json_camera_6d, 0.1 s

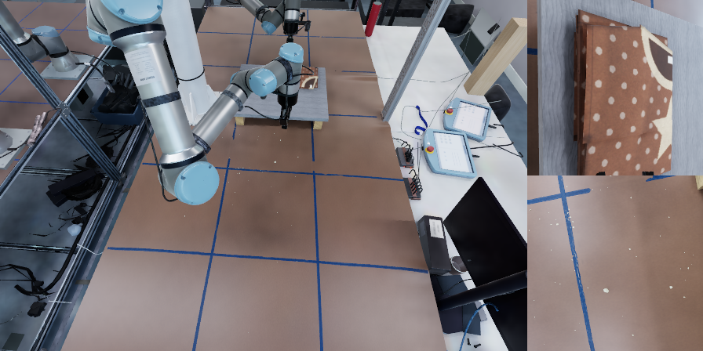R 88 -212 1085, 0 57 83, 25 -80 55, 37. L 135 -635 1446, -5 94 35, -8 34 -94, 36. Camera 1002, 0 -57 -82
{"right": {"position": [0.088, -0.212, 1.085], "rotation": [-0.967, -0.207, 0.146, 0.253, -0.799, 0.546], "gripper": 0.037}, "left": {"position": [0.135, -0.635, 1.446], "rotation": [0.996, 0.077, -0.054, -0.078, 0.344, -0.936], "gripper": 0.036}}

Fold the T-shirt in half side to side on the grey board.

{"right": {"position": [0.088, -0.212, 1.085], "rotation": [-0.967, -0.207, 0.146, 0.253, -0.799, 0.545], "gripper": 0.037}, "left": {"position": [0.142, -0.645, 1.444], "rotation": [0.997, 0.054, -0.061, -0.077, 0.400, -0.913], "gripper": 0.037}}
